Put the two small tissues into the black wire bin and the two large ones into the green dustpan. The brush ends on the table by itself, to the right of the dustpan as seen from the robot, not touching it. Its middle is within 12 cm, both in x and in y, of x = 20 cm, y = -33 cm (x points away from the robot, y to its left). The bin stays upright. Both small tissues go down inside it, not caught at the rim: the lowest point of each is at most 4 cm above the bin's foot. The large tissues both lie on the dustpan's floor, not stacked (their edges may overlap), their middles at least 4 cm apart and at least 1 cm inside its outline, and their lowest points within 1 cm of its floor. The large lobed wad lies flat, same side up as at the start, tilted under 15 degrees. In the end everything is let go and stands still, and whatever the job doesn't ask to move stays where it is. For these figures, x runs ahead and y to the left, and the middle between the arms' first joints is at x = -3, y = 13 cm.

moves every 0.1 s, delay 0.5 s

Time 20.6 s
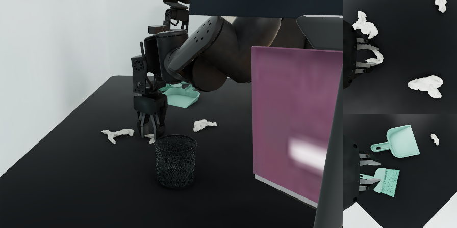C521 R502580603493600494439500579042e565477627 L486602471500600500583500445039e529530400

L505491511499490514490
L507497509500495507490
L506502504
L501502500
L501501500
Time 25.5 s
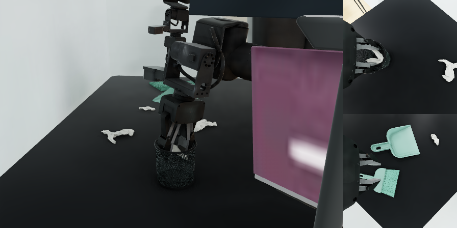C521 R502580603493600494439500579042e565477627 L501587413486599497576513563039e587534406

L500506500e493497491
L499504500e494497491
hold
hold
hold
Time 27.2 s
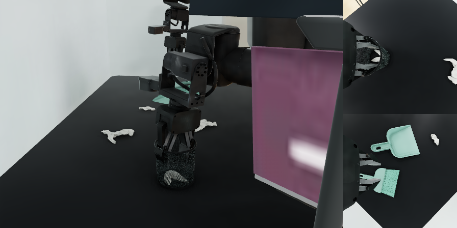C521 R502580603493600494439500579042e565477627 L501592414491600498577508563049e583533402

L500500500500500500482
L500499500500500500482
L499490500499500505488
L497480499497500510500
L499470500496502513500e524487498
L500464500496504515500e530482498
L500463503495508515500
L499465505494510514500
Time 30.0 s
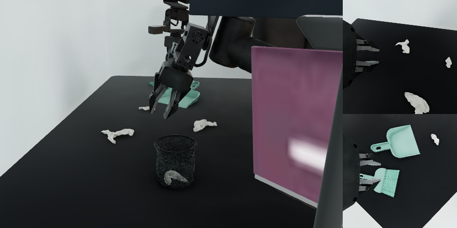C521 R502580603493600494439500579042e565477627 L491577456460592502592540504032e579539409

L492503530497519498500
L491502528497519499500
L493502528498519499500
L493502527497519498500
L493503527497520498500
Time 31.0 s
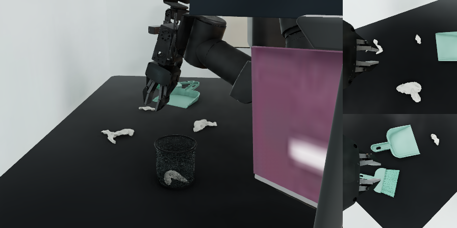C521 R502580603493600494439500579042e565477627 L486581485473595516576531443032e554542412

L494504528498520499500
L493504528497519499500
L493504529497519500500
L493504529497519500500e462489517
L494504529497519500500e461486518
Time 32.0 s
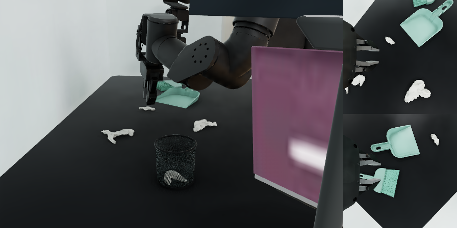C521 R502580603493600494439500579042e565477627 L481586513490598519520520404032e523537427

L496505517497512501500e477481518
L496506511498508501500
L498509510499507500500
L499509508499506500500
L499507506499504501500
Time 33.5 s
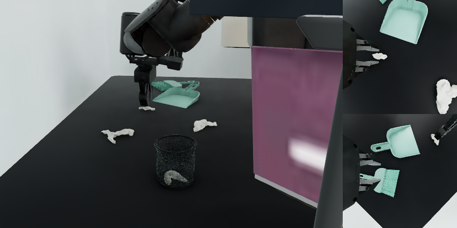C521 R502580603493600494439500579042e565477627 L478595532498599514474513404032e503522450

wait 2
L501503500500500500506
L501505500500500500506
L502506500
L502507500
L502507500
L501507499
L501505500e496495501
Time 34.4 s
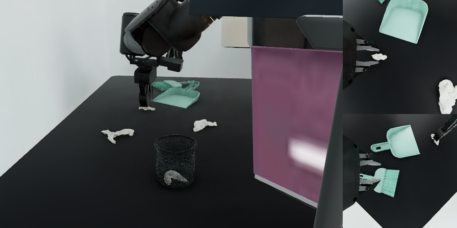C521 R502580603493600494439500579042e565477627 L478597532497599514473513405037e503522451

L501505500e495495501
L498505498
L499505498
L500504499
L500504500
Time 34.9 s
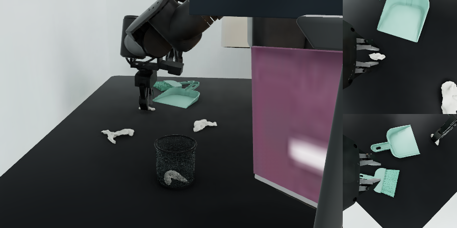C521 R502580603493600494439500579042e565477627 L479599533498599515473514405037e503522451

L500504500
L501505499
L500500500
hold
hold
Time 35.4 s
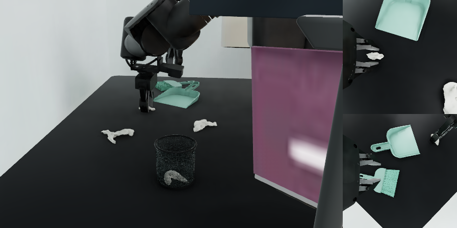C521 R502580603493600494439500579042e565477627 L478601532497599515473513405037e502521451

hold
hold
L500499500
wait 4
L499500500501500500461
L498500499501500500461
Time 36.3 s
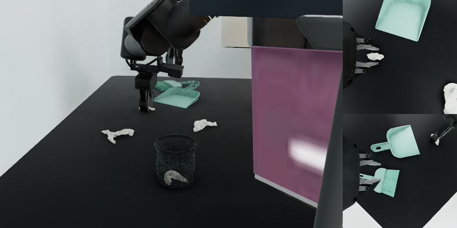C521 R502580603493600494439500579042e565477627 L478601532498599514473513405039e502521452

L498501498500499500474
L499501498500500500486
L500500499500500500486
L500500499500500500486
L499497499503495501490
L499494499506491502490
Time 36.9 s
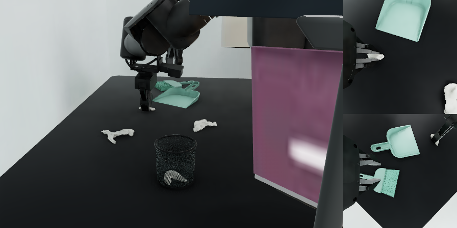C521 R502580603493600494439500579042e565477627 L478601532498599515474514405014e502522450

L501491497509488502490e506510467
L501488496511485503490e510512463
L501487492511485504490
L503488491511485504490
L502487489511484505490
L502487487510484505490
L502488486509485505490
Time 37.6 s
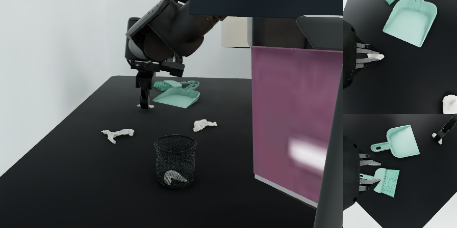C521 R502580603493600494439500579042e565477627 L476596531488596527493526404014e506526439

L502488485509485505490
L502488484509484506490
L501488484509484506490
L502489484509484506490
L501489483508484507490
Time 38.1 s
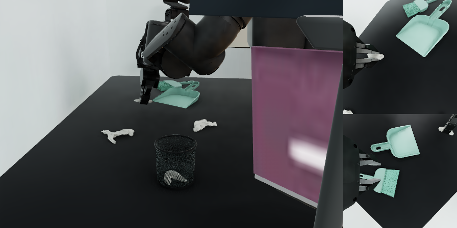C521 R502580603493600494439500579042e565477627 L476590525472589536515541410014e515532424

L502490484507484507490
L502489484507484507490
L503494491504491504490
L503500498
hold
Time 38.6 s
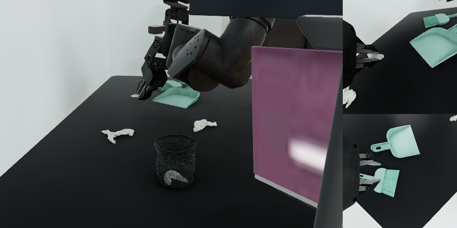C521 R502580603493600494439500579042e565477627 L474584516450578538533558425014e528537416

hold
L499498500501499499490e501501500
L499495497503496498490e506502501
L497490492506492496490e512504501
L496487487508488493490e519506502
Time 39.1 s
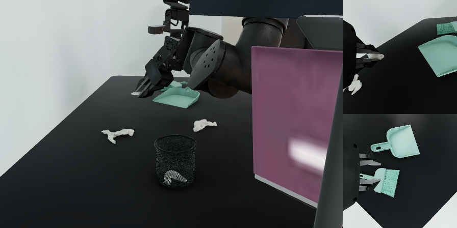C521 R502580603493600494439500579042e565477627 L475581512440572534539564434014e536540414

L495485480510484492490e525507503
L495485471512480490490e531508502
L496488460513477488490e536507502
L497490450513475488490e540505501
L502494440512473488490e543502500
L507497431511472487490e546500500
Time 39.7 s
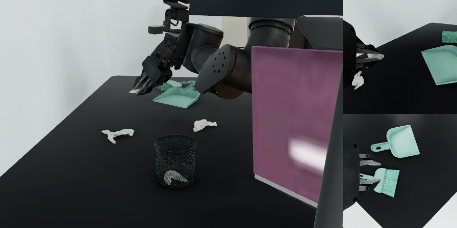C521 R502580603493600494439500579042e565477627 L473576507441574532555566449014e543542414

L514499424510471487490e548496500
L520500419508471488490e549493499
L528501418506472489490e548489498
L534499419504473490490e547486497
L538497423502475491490e545483497
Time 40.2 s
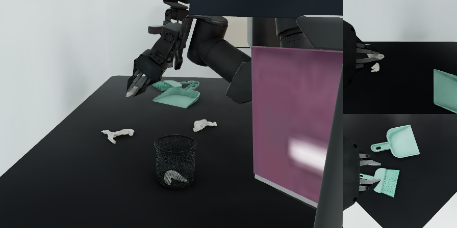C521 R502580603493600494439500579042e565477627 L473572477447582521584554500014e565543414

L539495430501478493490e541481498
L539492437500480494490e537480498
L536490447498483495490e530482498
L530490459498487496490e524484498
L523492470498491497490e518487499
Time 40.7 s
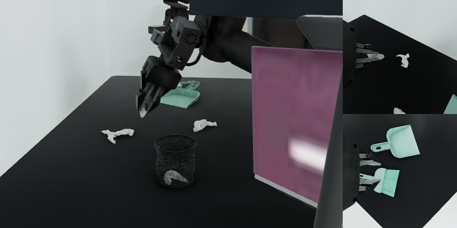C521 R502580603493600494439500579042e565477627 L487571437456590505582537544013e586537413

L513495482499495499490e511492499
L505498493e505496500
L501499498
hold
hold
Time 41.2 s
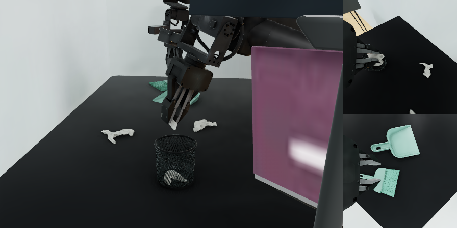C521 R502580603493600494439500579042e565477627 L501567416463593494572533561013e598531412

hold
L499513499500500497490
L498527499501500494490
L498534500502500492490
L497533500501500492490e483506489
L498521501501501495490e487502487
L498517501501501496490
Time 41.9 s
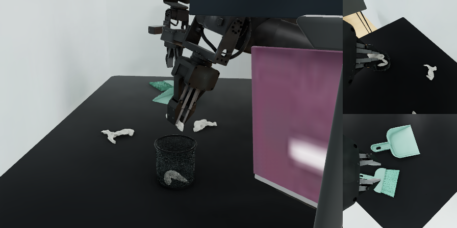C521 R502580603493600494439500579042e565477627 L502568414465593493571532563013e599530411

L499518500501500496490
L498518500501500496490
L498511500
L498509501500501498489
L499510501500501497489e492501493
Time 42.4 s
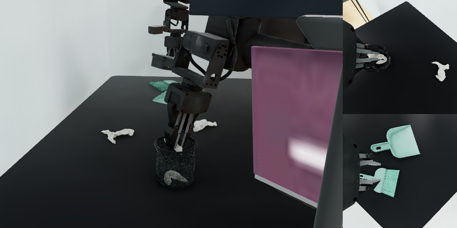C521 R502580603493600494439500579042e565477627 L501582413475597495574522563013e594532409

L499509501500501497490e492501493
L499507501
L500507501501500498490
L500507500
L499507500
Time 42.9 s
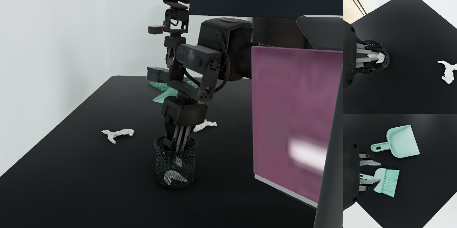C521 R502580603493600494439500579042e565477627 L501589413481598496575518563011e591534409

L499506500500500498490
L499503501e495500496
hold
hold
hold
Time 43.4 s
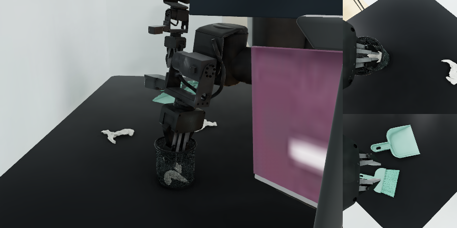C521 R502580603493600494439500579042e565477627 L501592413483599496576515563011e589534408

hold
R502502491500499500540 L500500500500500500519
R503503483501498500540 L500500500500500500519
R506504471500496499540 L500500500500500500515
R507505465500495499532
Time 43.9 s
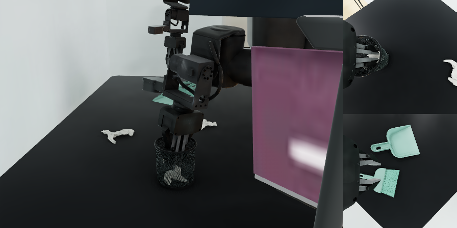C521 R502580603493600494439500579042e565477627 L501593414485599496576514564010e587535407

R507506465500495499520
R508506465500494499510 L500492499500500503500
R508506464500494499500 L499485499499500505500
R508506462500495499500 L499482499499500506500
R505504477500497499500 L499489499499500504500
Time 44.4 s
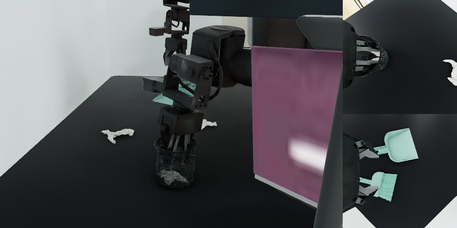C521 R504581594493600495436499577095e561478626 L501593414485599496576514563028e588534407

R505504477500496499500 L501486499499500505500
R506505470501496500500 L500479499499500507500
R508506462500494499500 L501475500499500508500
R506504476500496499500 L500484500499500505500
R505504477500497499500e488515492 L498483500498500507500
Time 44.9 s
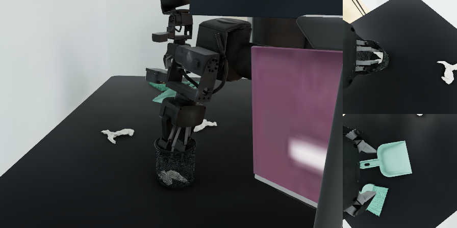C521 R506583578495600495430500572105e552483624 L500587414478598496575519563028e591533407

R506505470500496499500 L495476500498500510500
R508506462499495499500 L496472501498500511500
R505504477500497499500 L497482500499500507500
R505504477500497499500 L497482501499500507500e509492499
R506506471501496500500 L494475500497500511500e511490499
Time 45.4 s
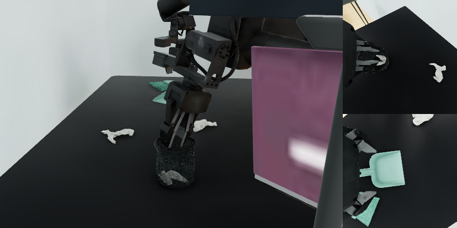C521 R509585563496600497425499567105e543490619 L499576414464593493571532562028e597530408

R509507463500494499500 L495472502497500512500
R506505477500497499500 L498484502499500506500
R505504477500497499500 L500495500
R506505470501496499500
R509506462500495499500
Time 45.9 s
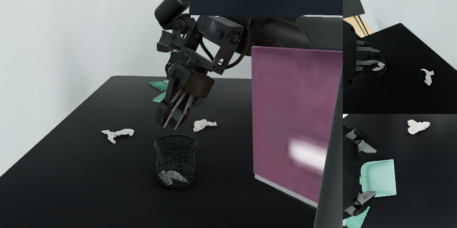C521 R511587550496600497422499562105e535496614 L496566414450586491565545561028e602527410

R506505477500497500500
R506505478500497499500 Le499497494
R506505471501496499500 Le499497493
R508506463500495499500
R506504477500497500500
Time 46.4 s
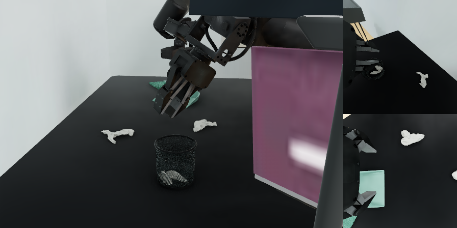C521 R513589535497600498417499556105e526503604 L496562415445583490563548561028e605525410

R506504478500497500500
R506506470501496499500
R508506463501495499500
R505504477500497500500e496511478
R506505478500497499500e498511478
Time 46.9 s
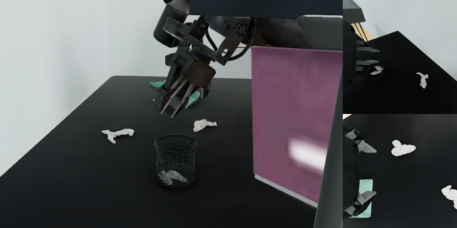C521 R515592521498600498414499551105e518509591 L496562414445583490563549561028e604525409

R507507471501496499500
R508505466500496500500
R506504477500497500500
R504508484
R503511486501498499500
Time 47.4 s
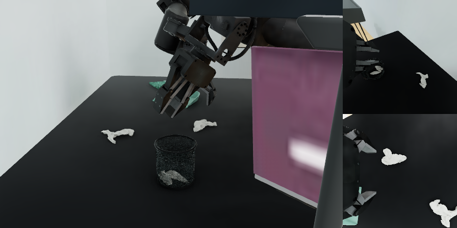C521 R517594509499600499411499546105e514513580 L496562414445583490563549561028e604524409

R504510488
R503508490
R503507492500499500500
R503505492
R503504493500499500500
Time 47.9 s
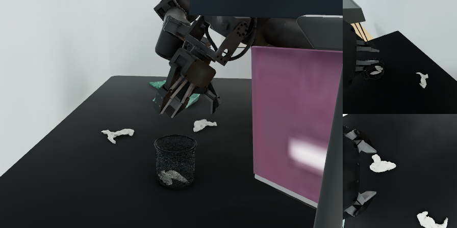C521 R519598496499600500409500541105e512517568 L496562414445583490563549561028e604524409

R502505494
R502505495500499499500
R502504495
R502503496e504506495
R502502498e504506497
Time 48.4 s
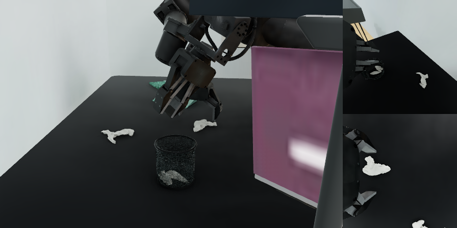C521 R520600493499600500408499540105e512519563 L496562414445583490563549561028e604524409

R502501498
hold
hold
R500500498500499501460
R501499497500499501460
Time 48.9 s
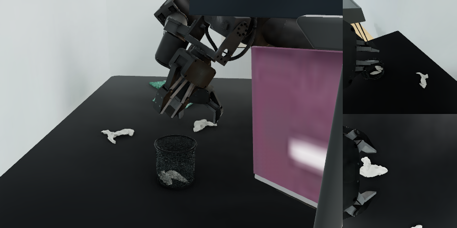C521 R520602491500600500408500539105e512520561 L496562414445583490563549561028e604524409

R501499498500499500460
R501500499500500499460
R501500499500500500460
R500500499500500500460
R501499499500500500465
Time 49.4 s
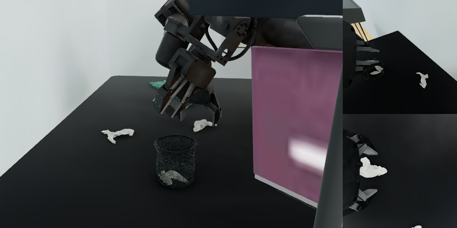C521 R520602491499600500408499538077e513520561 L496562414445583490563549561028e604524409

R501500500500500500476
R500500500500500500476
R500500500500500500476
hold
hold
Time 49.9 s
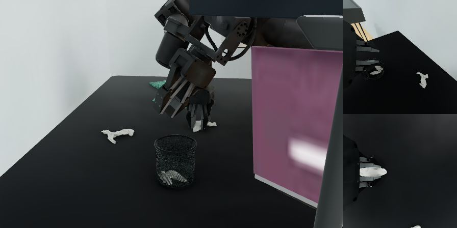C521 R521602490499600500408499538026e512520561 L496562414445583490563549561028e604524409

R497489509
R494478517
R487483528
R486492533
R486495536500501500490
R491496522
R490498523
R489499529
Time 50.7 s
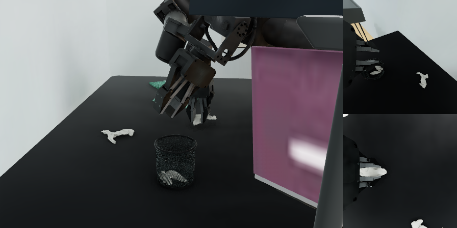C521 R519596496500600500408500538026e512518566 L496562414445583490563549561028e604524409

R485499536500502501490e503483530
R491498523e499484519
R490498525
R489499530
R486499537
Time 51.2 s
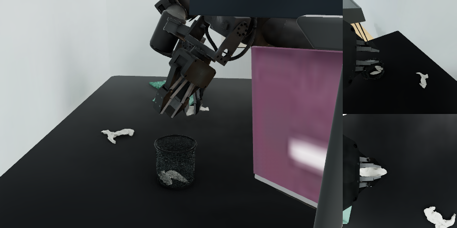C521 R514595511500600500408500539026e514513579 L496562414445583490563549561028e604524409

R491498523501501500490
R491498522e501484515
R489499529e504479521
R485498538501502501490
R491498524
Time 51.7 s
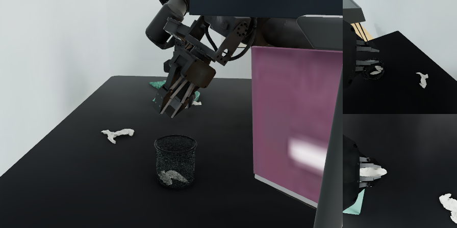C521 R510595526500600499408500540026e516507591 L496562414445583490563549561028e604524409

R491498524
R490499530
R488499535
R492499523
R494498519e504485510
